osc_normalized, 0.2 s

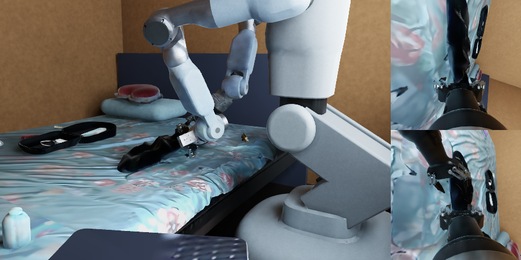R 491 -72 80, 65 20 -73, 75 0 66, 64. L 483 -17 67, 76 -52 -40, 47 0 88, 95. Camera -311 1142 433, 52 -83 -21, -85 -53 0

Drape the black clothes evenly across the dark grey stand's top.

[0.000, 0.005, 0.003, 0.000, 0.000, 0.000, 0.52, 0.107, -0.072, -0.056, 0.000, 0.000, 0.000, -0.83]
